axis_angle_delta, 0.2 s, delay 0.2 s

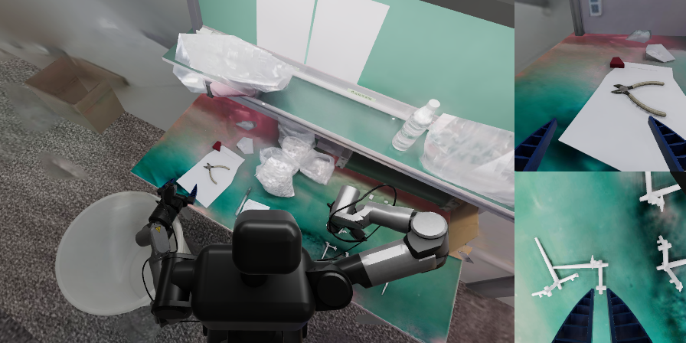R 253 -355 59, 4 -22 -97, -67 71 -19, 13. L 434 313 82, 92 -28 -27, -29 -96 0, 102. Camera -96 1 1185, 48 -1 -88, 0 -100 1

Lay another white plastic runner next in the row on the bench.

right position: 0.2 -0.5 -2.5; gripper: 1.3
